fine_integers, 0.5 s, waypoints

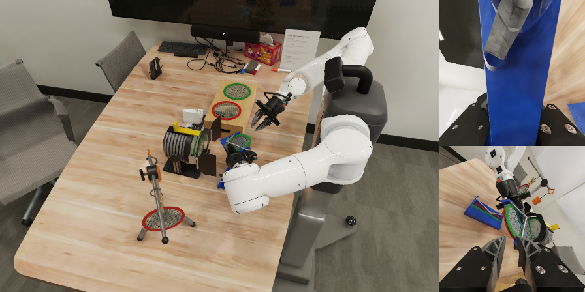R 292 -161 175, 49 74 -46, 73 -6 68, 22. L 391 -51 130, 55 -80 -21, -33 2 -94, 21. Camera 182 810 1042, 19 -67 -71, -96 -27 0
29247,-16138,17460,-15691,-21203,-16023,2175,39104,-5141,13020,-9674,20814,-18233,2057

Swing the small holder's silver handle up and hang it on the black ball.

36101,-14151,20039,-18463,-19235,-8141,2274,39098,-5137,13003,-9654,20810,-18248,0
